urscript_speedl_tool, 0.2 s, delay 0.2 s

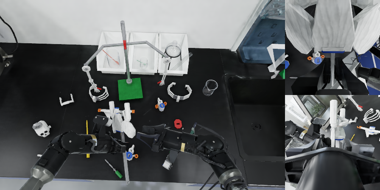R 4 598 180, -93 21 32, 36 72 59, 41. L -70 674 159, 68 71 17, 71 -60 -36, 5. Camera 839, 0 88 47, 100 0 0

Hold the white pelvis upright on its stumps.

speedl(in_tool([-0.005, -0.004, 0.053, 0.00, 0.00, 0.00]), a=5) # right
rq_move(150) # right
speedl(in_tool([0.000, 0.000, 0.000, 0.00, 0.00, 0.00]), a=5) # left
rq_move(255) # left
